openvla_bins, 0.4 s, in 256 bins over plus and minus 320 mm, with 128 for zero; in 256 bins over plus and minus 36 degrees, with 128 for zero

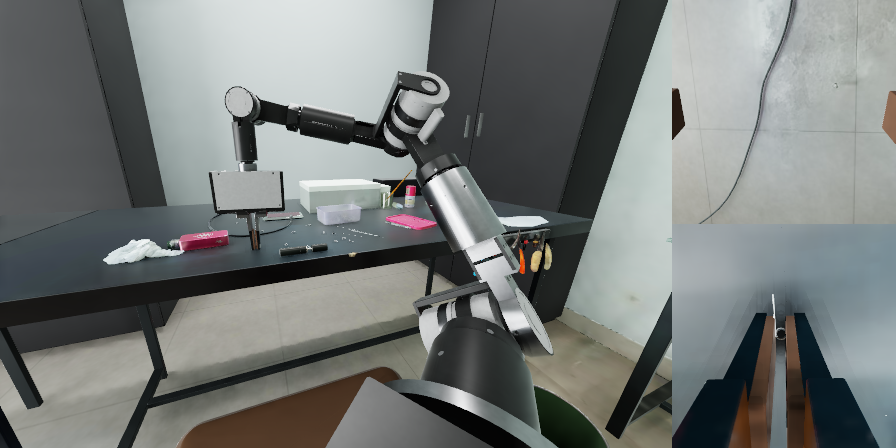R -185 45 528, 0 96 29, 98 -6 20, 4. L -612 337 -105, -25 88 40, 94 13 31, 74. Base. Head -56 17. Camera 208, 0 -96 -29

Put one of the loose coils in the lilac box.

134 107 128 128 127 126 1 128 128 128 128 128 128 255 128 128 128 128 128
